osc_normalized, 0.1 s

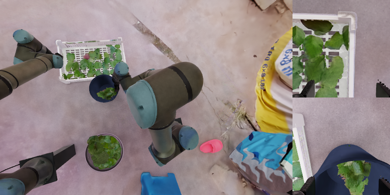R 442 -98 256, 1 19 -98, -99 17 2, 87. L 720 315 194, 0 0 -100, 7 100 0, 87. Camera 197 -120 1195, 9 -20 -98, -23 -96 17

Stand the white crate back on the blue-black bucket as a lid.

[0.100, -0.028, -0.026, -0.015, 0.028, -0.135, -1.00, 0.000, 0.000, 0.000, 0.000, 0.000, 0.000, -1.00]
